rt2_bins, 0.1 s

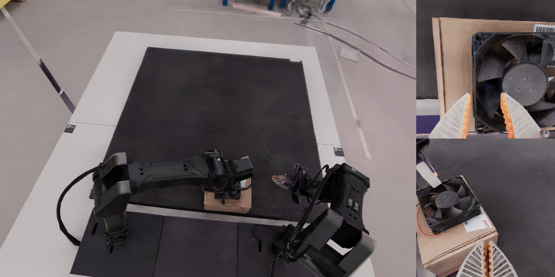R 193 -241 199, 38 80 -46, 90 -43 -1, 3. L 178 -51 141, 24 -6 -97, 4 -100 7, 24. Camera -99 -18 885, 53 2 -85, 8 -100 3

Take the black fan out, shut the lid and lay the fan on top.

0 128 128 128 128 128 128 170 128 133 135 123 116 111 147
